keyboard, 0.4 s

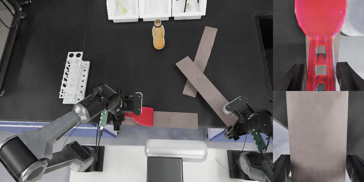R 263 773 140, -10 98 15, 84 1 54, 64. L -158 752 197, 3 100 4, -7 4 -100, 35. Camera 834, -13 93 35, 99 14 0

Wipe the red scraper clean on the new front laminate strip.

R> x40 L> a32 r1 w3 j1 x35
